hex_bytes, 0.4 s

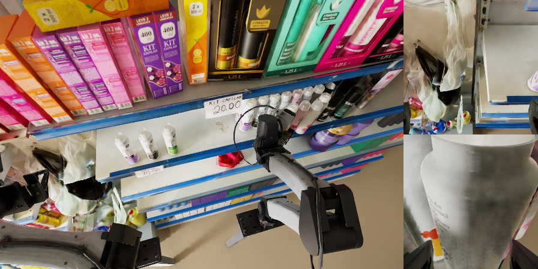R 318 634 464, 63 29 72, 76 -4 -65, 63. L -426 453 169, -21 56 80, 96 -1 26, 98. Camera 707, 0 84 54, 100 0 0

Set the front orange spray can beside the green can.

7FA8067FE8008008005C2800800800800800800000
